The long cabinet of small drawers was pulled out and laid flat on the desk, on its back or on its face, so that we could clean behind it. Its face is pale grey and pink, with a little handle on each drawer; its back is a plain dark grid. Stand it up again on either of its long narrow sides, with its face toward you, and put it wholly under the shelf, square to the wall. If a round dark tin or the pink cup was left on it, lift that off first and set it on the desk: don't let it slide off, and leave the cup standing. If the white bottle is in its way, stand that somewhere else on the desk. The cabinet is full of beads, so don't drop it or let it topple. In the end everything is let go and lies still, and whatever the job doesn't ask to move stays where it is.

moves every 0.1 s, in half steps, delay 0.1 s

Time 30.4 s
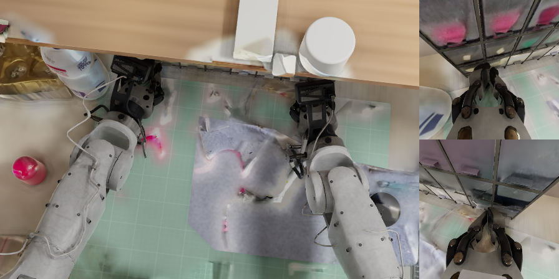C577 R549788347486535593599501515000e574731219 L473788356535534587593501463000e428731234

R501496510 L501498508
R503496508 L501498506
R501496506 L500498504
R500496504
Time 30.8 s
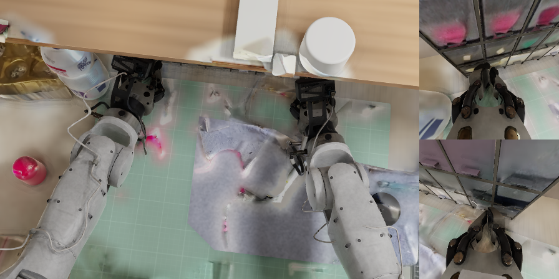C577 R549788348486535593599501515000e573730220 L474788358534534587593501463000e429730235

R500496502
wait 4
R497492472500502500514 L495494472500500500514
R494488442500502500508 L492488443500500500508
R490494425498500500505 L486492425498500500505
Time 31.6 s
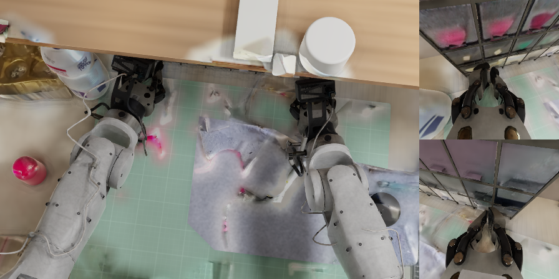C577 R549786348487534593599500514002e574731219 L474786357535534587593500463002e428730234

R492490422498500500523 L488486425498500500523
R490478427500498500525 L488476429500500500525
R490476429498498500516 L488472429500500500517
R493476430498500500529 L488474429500500502530
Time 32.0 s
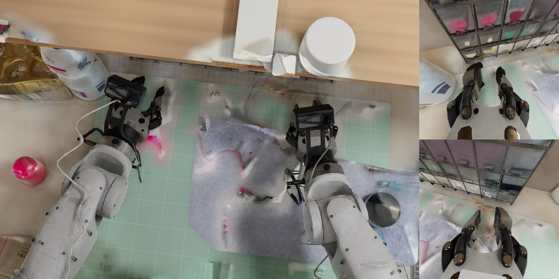C577 R547781332487534593599500514030e583733204 L472782341535534587593500463029e419736217

R493476434498500502527 L491474435500500502527
R494482442498498500517 L492480445500500500517
R495488454e514498460 L493484454
R497496474e503502474 L493494473
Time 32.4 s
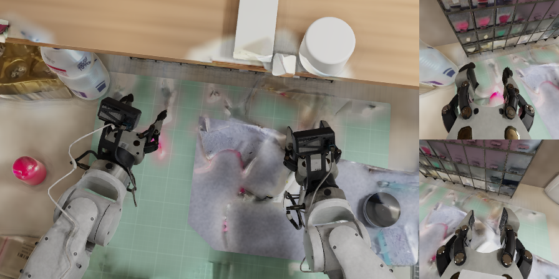C577 R546776321487534593599500514057e590731195 L471776330535534587593500463057e414737205

R500498478498502502518 L493494477498500502518
R499496476498502500518 L493494477498500502518
R499496476498500500511 L495494476500500500511
R500498480 L494496481
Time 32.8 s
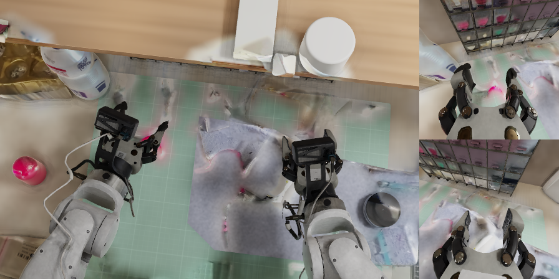C577 R545774316487534593599500514074e591731191 L470774326535534587593500463073e412737201

R500500484 L494496485
R501500486 L495498487
R501500486 L497500486
R502500486 L495500487
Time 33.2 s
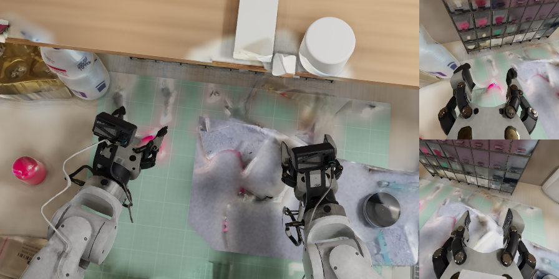C577 R545773314487534593599500514074e592731189 L470773323535534587593500463074e411737199

R501500486 L495498487
R501502490 L495500490
R501504494 L497502494
R504506496 L498504496
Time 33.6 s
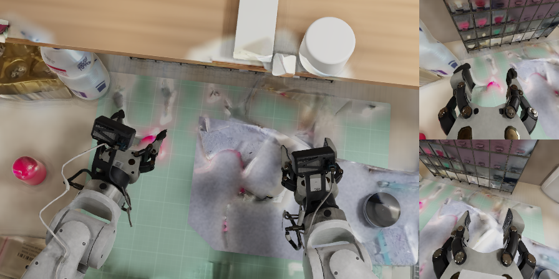C577 R544772312487534593599500514074e593730188 L470772321535534587593500463074e410737197

R504506498 L498504496
R502504498
hold
hold
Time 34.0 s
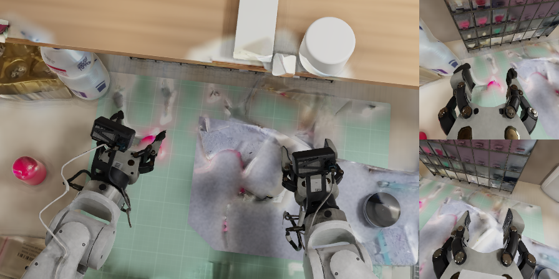C577 R545772312487535593599500514074e593730188 L469773321535534587593500463074e410737197

hold
hold
hold
hold
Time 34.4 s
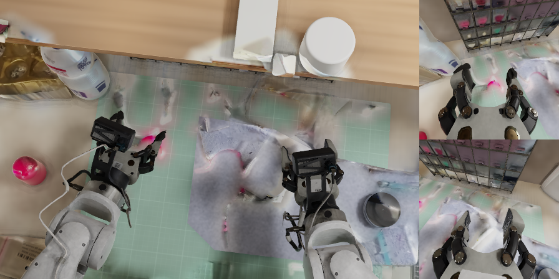C577 R545772312487535593599500514074e593730187 L469773321535534587593500463074e410737197

hold
hold
hold
hold
